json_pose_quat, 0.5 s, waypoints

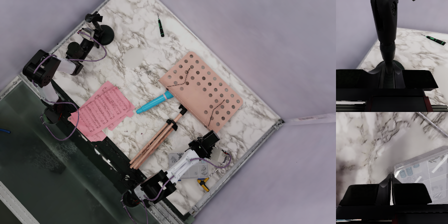R 383 -387 17, 17 -38 -91, -88 -47 3, 0. L 441 420 74, 97 25 -7, 25 -97 0, 18. Camera 326 -212 1408, 5 6 -100, 71 -71 -1
{"right": {"position": [0.383, -0.387, 0.017], "rotation": [0.122, 0.839, -0.501, 0.174], "gripper": 0.000}, "left": {"position": [0.441, 0.420, 0.074], "rotation": [0.087, -0.727, -0.091, -0.675], "gripper": 0.018}}

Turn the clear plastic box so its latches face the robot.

{"right": {"position": [0.377, -0.402, 0.053], "rotation": [0.109, 0.850, -0.485, 0.176]}, "left": {"position": [0.442, 0.422, 0.073], "rotation": [0.090, -0.720, -0.093, -0.682], "gripper": 0.062}}
